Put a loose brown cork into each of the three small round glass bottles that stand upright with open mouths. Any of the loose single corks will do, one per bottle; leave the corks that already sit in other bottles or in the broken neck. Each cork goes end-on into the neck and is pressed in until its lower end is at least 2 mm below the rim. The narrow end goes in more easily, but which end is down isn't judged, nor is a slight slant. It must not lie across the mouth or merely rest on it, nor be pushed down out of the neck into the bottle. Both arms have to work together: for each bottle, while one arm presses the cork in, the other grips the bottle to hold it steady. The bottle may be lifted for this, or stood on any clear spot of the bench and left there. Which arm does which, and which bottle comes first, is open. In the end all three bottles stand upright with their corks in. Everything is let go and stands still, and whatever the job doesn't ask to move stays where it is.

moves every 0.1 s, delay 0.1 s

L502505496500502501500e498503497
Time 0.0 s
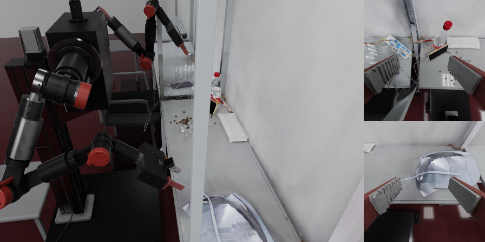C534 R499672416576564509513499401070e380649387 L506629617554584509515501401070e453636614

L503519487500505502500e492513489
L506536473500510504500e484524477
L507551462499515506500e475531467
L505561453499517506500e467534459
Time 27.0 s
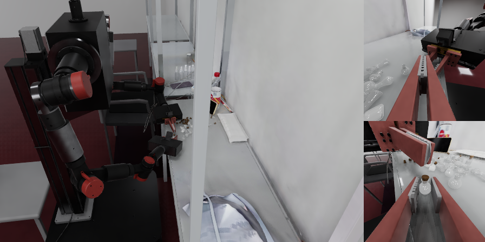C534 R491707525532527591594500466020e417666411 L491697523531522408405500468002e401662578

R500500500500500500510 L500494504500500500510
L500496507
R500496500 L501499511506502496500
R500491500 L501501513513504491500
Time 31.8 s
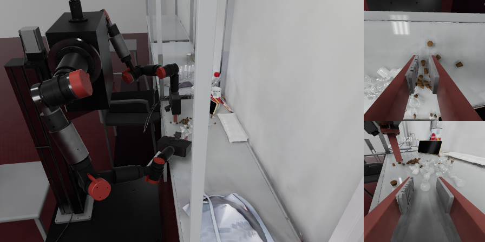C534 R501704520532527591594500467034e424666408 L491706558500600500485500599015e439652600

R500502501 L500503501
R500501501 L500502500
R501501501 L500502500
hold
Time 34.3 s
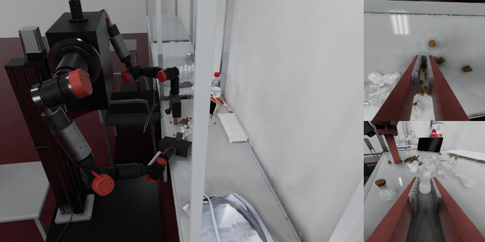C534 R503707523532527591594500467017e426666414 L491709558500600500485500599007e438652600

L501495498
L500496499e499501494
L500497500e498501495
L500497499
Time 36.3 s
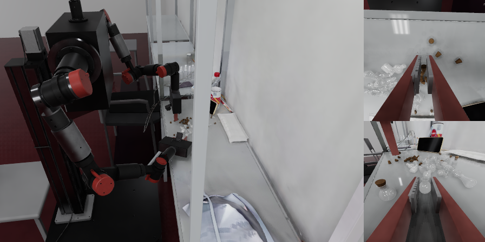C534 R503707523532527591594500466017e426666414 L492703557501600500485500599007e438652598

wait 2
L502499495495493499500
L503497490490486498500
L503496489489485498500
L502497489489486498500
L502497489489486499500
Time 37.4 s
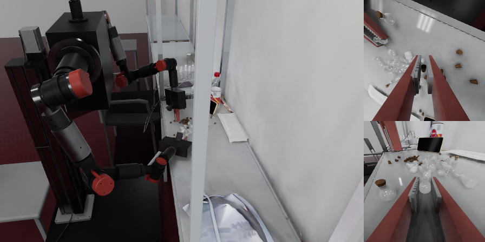C534 R503707523532527591594500467017e426666414 L495700548510595469445531577007e428658595

L503498489488486502500
L503498489487487502500
L503498489487487503500
L503498489487487504500
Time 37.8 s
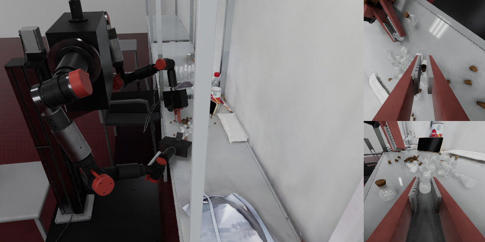C534 R503707523532527591594500467017e426666414 L496699543515588454429542557007e421660591

L503498488487488504500
L503498488487488505500
L503498489487488505500
L503498489487488505500
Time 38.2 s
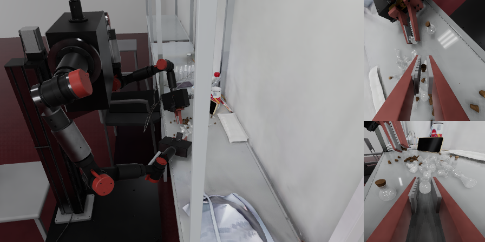C534 R503707523532527591594500467017e426666414 L498698539519580442419546536007e417661587

L503498489486489506500
L503498489486490506500
L503498488486489507500
L503498488486490507500
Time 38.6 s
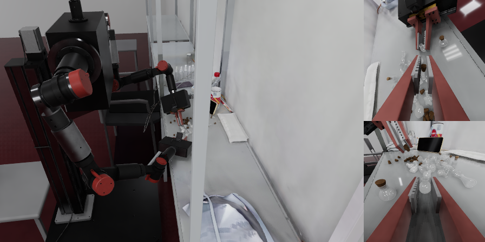C534 R503707523532527591594500466017e426666414 L499697533524566429409542509007e413661582

L503498489485491507500
L503497489485491508500
L503497489486492509500
L503497489486493508500
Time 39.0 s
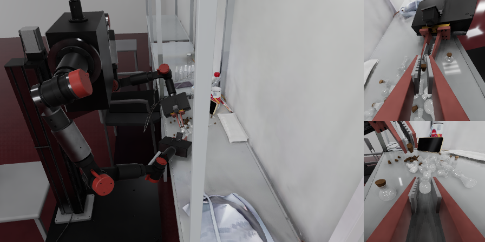C534 R503707523532527591594500466017e426666414 L500696529526554420406531490007e411661578

L504498490487493508500
L502499493491496506500
L502498494492497504500
L503498493490496505500
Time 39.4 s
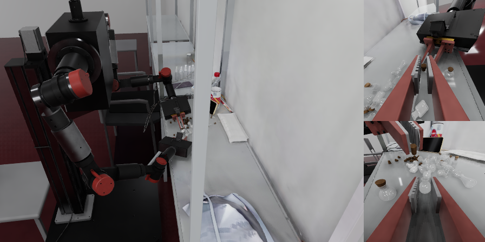C534 R503707523532527591594500466017e426666414 L501695525528543414404518478007e411660576

L502499493490496506500
L501499497495498504500
L501499497496499503500
L502500495494498504500
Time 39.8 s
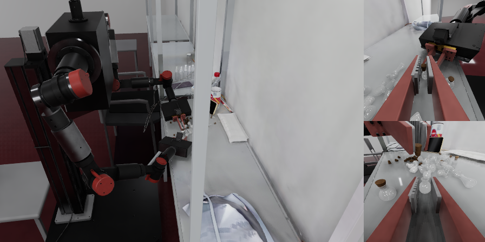C534 R503707523532527591594500466017e426666414 L502695523529535411404509472007e412659575

L502500495494498504500
L502500496495498503500
L501500497496498502500
L500501498
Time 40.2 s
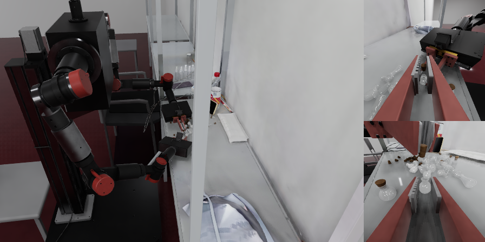C534 R503707523532527591594500466017e426666414 L503695521530529409405501469007e413659575

L500503499e500502506
L501503499e501502506
L500502499
L500501499
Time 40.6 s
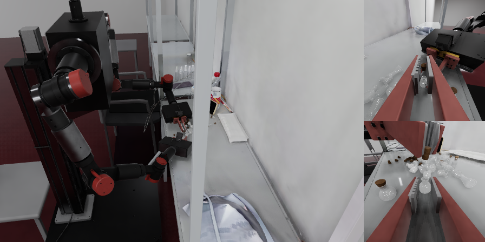C534 R503707523532527591594500466017e426666414 L503695520530528409405500468007e413659575

L500502500
L500503500
L500503500499500500500
L500502500
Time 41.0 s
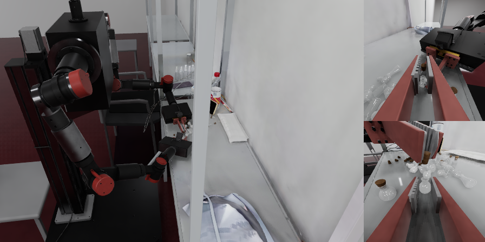C534 R503707523532527591594500466017e426666414 L503696520530528409405500469007e413659576

L500502501
L500502501
L500502500499500500500
L500503500
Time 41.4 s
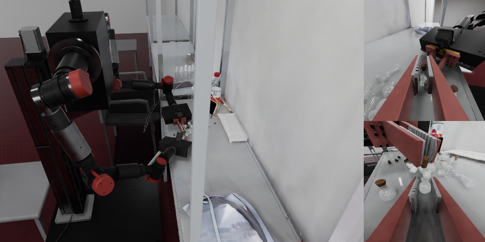C534 R503707523532527591594500466017e426666414 L503697520530527409405500469007e413659576

L500503500
L500502500499500499500
hold
hold
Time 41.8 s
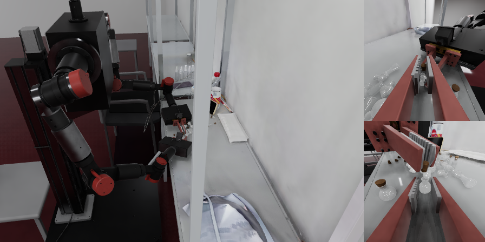C534 R503707523532527591594500466017e426666414 L503698520530525408405500469007e413659577

hold
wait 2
L501502501
L501503501
L501502501
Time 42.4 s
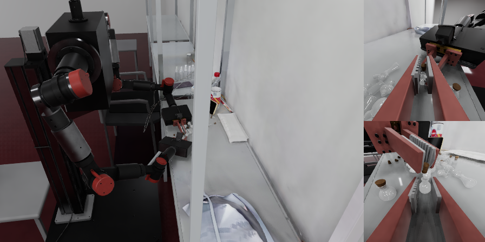C534 R503707523532527591594500466017e426666414 L503699520530525408405500469007e414659577

L501502501499500500500
L501502501
L500502500
L500502500
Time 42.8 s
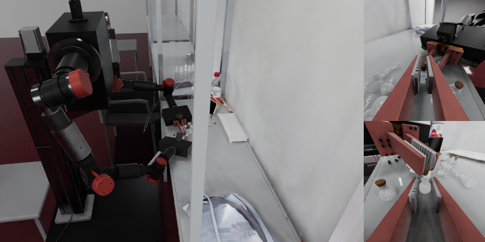C534 R503707523532527591594500466017e426666414 L503700521530525408405499469007e414659578

L500502500499500499500
L500502500
L500502500
L500502500
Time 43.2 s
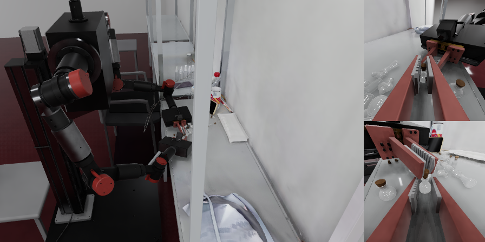C534 R503707523532527591594500466017e426666414 L503701521531524408405500469007e414660579

L500502500
L500502501499500500500
L501502501
L501502500
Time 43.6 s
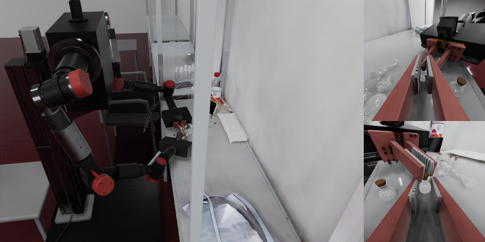C534 R503707523532527591594500466017e426666414 L503702521530523408405500469007e415660579

hold
hold
hold
hold
L500500500500500500505
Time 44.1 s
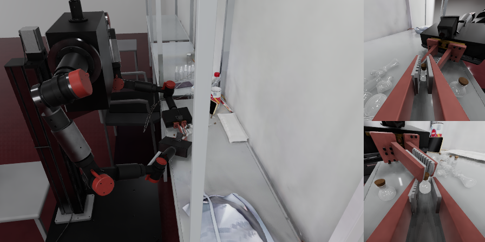C534 R503707523532527591594500466017e426666414 L503702521531523408405500468007e415659579

L500500500499500500505
hold
hold
hold
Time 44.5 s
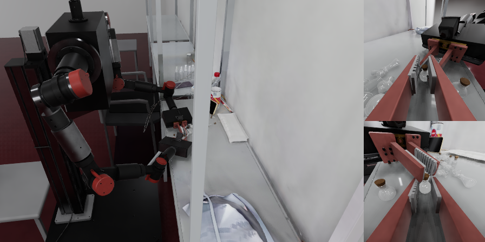C534 R503707523532527591594500466017e426666414 L504702521531522408405500468011e415660579

hold
L497495498
L494490495
L495494496
L498499499500500500488
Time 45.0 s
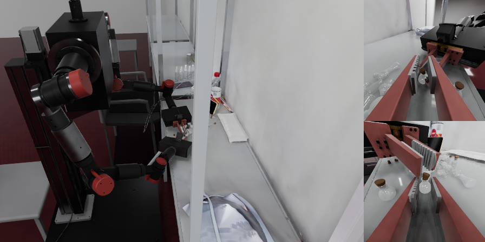C534 R503707523532527591594500466017e426666414 L503699520532522408405500468011e414660578

L500500500500500500488
hold
hold
hold
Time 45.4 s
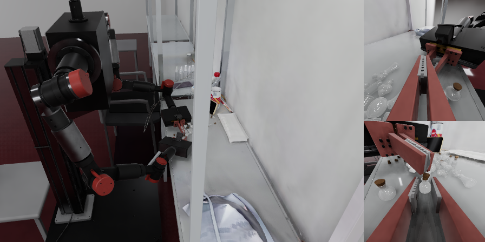C534 R503707523532527591594500466017e426666414 L502699520532522408405500468000e413660578

hold
L501502501
L502504502
L501502501
L501502502
L502504502
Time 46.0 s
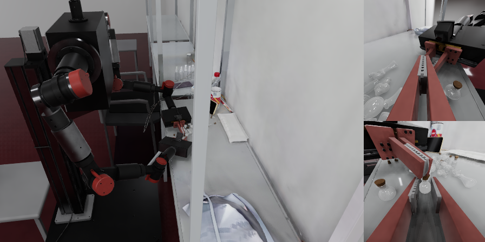C534 R503707523532527591594500466017e426666414 L502700520531522407405499468000e414660578

L502503502
L501501501
hold
L500495501
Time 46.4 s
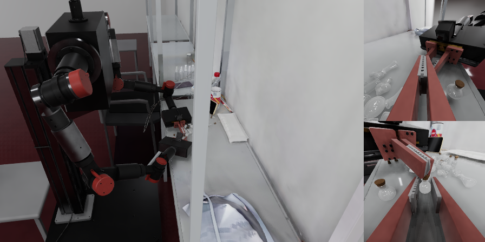C534 R503707523532527591594500466017e426666414 L503701520531521407405499469000e415660579

L500489502
L499488501
L499493500
hold
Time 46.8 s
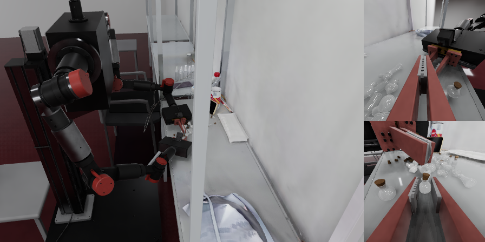C534 R503707523532527591594500466017e426666414 L503697522532522408405500468000e414660578

hold
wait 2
L501503499
L501506499
L501506500
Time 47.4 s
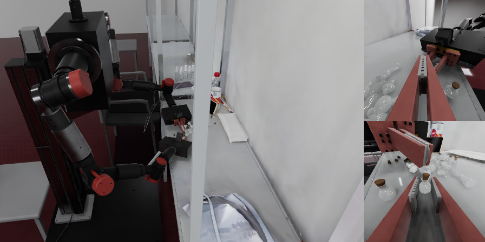C534 R503707523532527591594500466017e426666414 L502699521530522407405499469000e414660578

L500506500
L500504500
L500503500
L500504500
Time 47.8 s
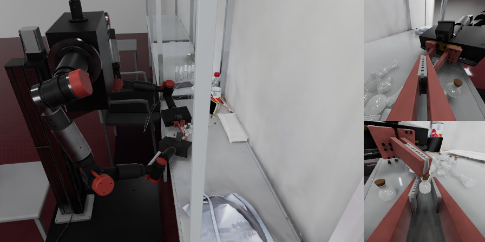C534 R503707523532527591594500466017e426666414 L502701521531522407405499469000e414660579

L500504500
L500502500
hold
L498499498
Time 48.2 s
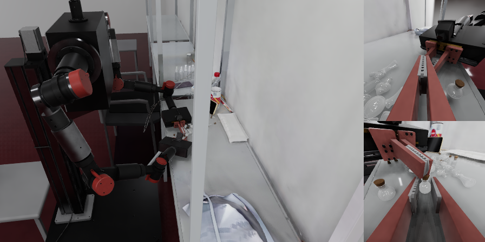C534 R503707523533527591594500466017e426666414 L503701520531521407405499469000e414660579

L497497496
L498492497
L499487499
L499491500
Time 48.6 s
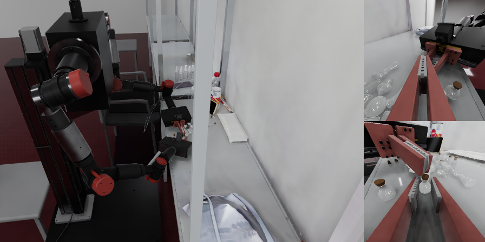C534 R503707523532527591594500466017e426666414 L502698520532522408405500468000e413660578

L499497500
hold
hold
hold
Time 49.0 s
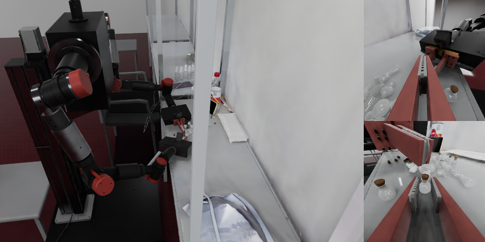C534 R503707523532527591594500466017e426666414 L502697520532522408405500468000e412660577

R500500500500500499518 L500496501500500500515
R500500500500500500518 L499492502500500500515
R500500500501500500511 L498494506500500500510
L497498509
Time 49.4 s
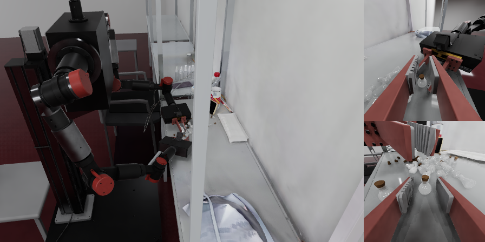C534 R503707523532526591594500466034e426666414 L502695521532522408405500468014e412660577

R500496500 L497499509506502495500
R500493500 L497501509512504489500
R500492500 L497502510514505488500
R500492500 L496502510514505489500
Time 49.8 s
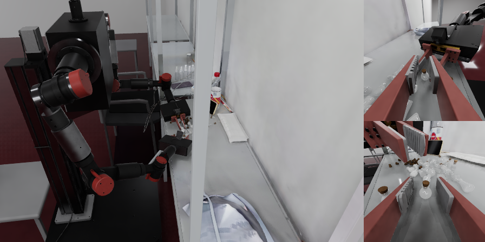C534 R503705524532526591594500466034e426666413 L501695525531529409405513472015e410661578

R500492500 L496502510513506489500
R500492499 L496503510513507489500
R500492500 L497503510513507490500
R501493500 L497503510514507490500
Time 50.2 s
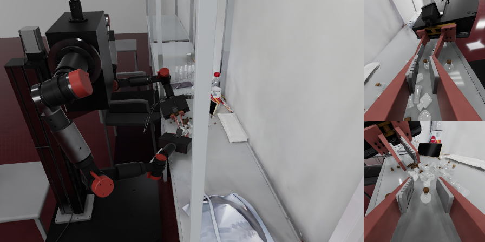C534 R503701524532526591594501466034e426666411 L499695529528542414407534486015e409662581

R502494501498500501500 L497502510514508489500
R502493502496500501500 L496502510513508490500
R504494503495500500500 L496502510513509491500
R505496504495500501500 L497503510513509491500
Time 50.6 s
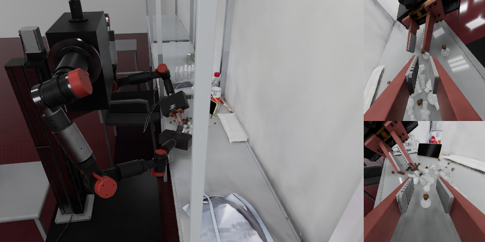C534 R504698525532530590594501466034e429666409 L498696533526555421413549506015e409663585

R505497505495499501500 L497502510512509491500
R505499506495499500500 L497501510512510491500
R505500506494500500500 L497502511513511491500
R505501506494500501500 L497502511513511492500
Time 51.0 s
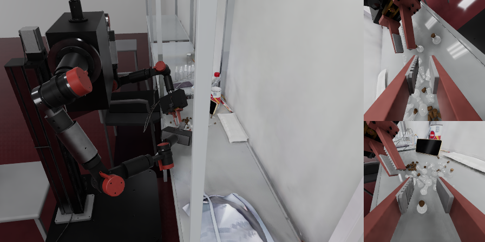C534 R506698526532537587594501465034e436665408 L496697537523566429423558528015e410663590

R506501506495499501500 L497502510512511492500
R506501506495499501500 L497502510512512492500
R506501506495500501488 L497502511512512493500
R505501507495500501488 L497502511512512494500
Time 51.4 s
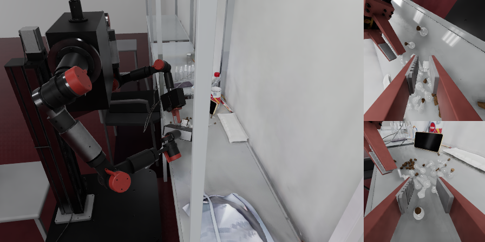C534 R509698529531546583594500465027e441663412 L494699542520577439440558555015e414663596

R505501507495499502494 L497502510512513494500
R505501506495499502500 L497501510512513494500
R505500506495499501500 L498502511511513495500
R504501507495499501500 L498502511511514495500
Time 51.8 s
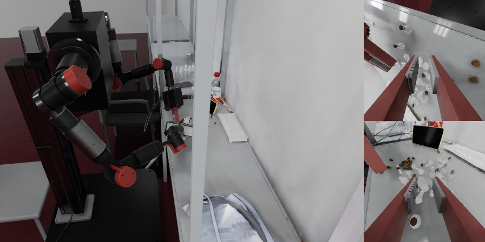C534 R511698532529552580594500466022e445662417 L493699547516585450458552575015e418662601

R505501507495500502500 L497501511511514495500
R505500507495500502500 L497501510511514496500
R504500507495499501500 L497502510511515497500
R504501506495499501500 L498502511511515497500
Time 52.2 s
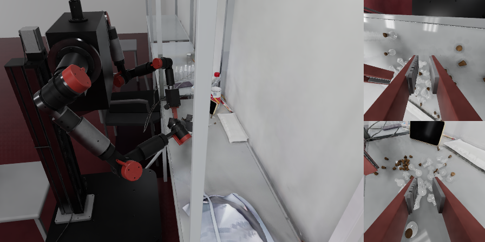C534 R513698535528559576594499466022e450660422 L491700551512592462480540590015e424660606

R505501506495499502500 L498501511511514497500
R505501507495499502500 L497501511510515498500
R504500507495500502500 L497501511510515499500
R504500507495500502500 L498501511510515499500
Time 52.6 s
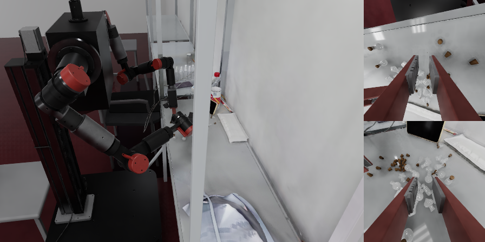C534 R516698537527565572594500466022e454658426 L491701556508596474500526596015e429657609

R502501504 L499500506505509499500
R501501504498499501500 L499501505505508500500
R502501505497499501500 L497502507508512500500
R502501504497499501500 L499500506506509500500
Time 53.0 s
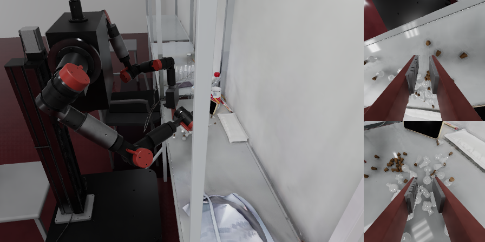C534 R518699539526569568594500465022e458655431 L489702559505599484520514597015e434654611

R502501504497499502500 L499501506505508501500
R501501504497499502500 L498502506505510501500
R501501504497499501500 L498502506505510500500
R500501503 L499501504503506500500
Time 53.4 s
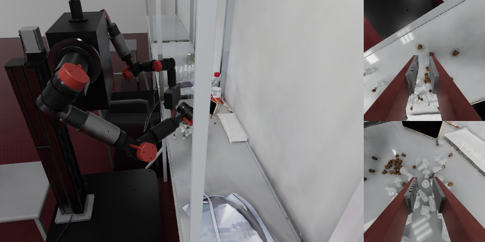C534 R519698541524572565594500466022e460653434 L489702562503600492533507594015e437652612

R500501503 L499501503503505501500
R501501503499500501500 L499502504504507501500
R501501503498500501500 L500502504504507501500
R500501503 L499502503504506501500
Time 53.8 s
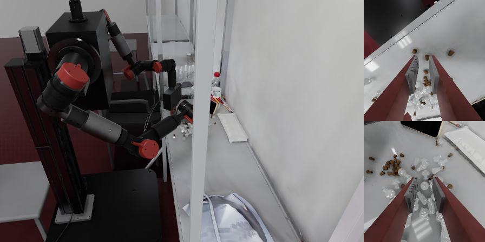C534 R520698542524573563594499465022e461651436 L488703564501600497541502591015e439650612

R499501503 L499502503503505501500
R500502502 L500502502
R500503502 L500502501
R499502502 L499503501
